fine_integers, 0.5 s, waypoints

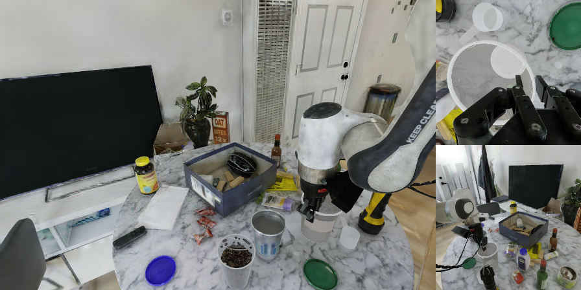R 397 33 116, -1 -19 -98, 0 98 -19, 25. Camera 229 528 591, 68 -58 -45, -66 -75 -5
39745,3343,11609,-70,-31210,3003,2538

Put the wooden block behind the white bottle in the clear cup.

40001,3850,17084,-55,-31231,2978,2562
